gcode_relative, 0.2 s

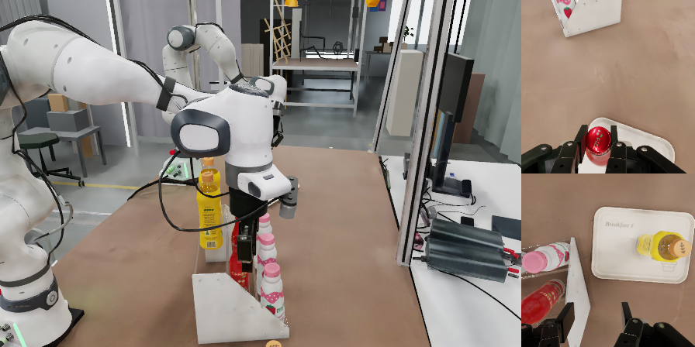R 561 -509 312, -1 -1 -100, 10 -99 1, 56. L 427 356 235, -8 -61 -79, -99 12 0, 27. Camera 712 -1128 778, -18 90 -39, 98 20 0

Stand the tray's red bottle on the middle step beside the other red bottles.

T1 G91 G1 X21.5 Y-43.8 Z-16.3 A0.1 B0.2 C-3.3 S66.9
T2 G91 G1 X7.1 Y-54.7 Z20.9 A0.0 B0.0 C0.0 S0.5
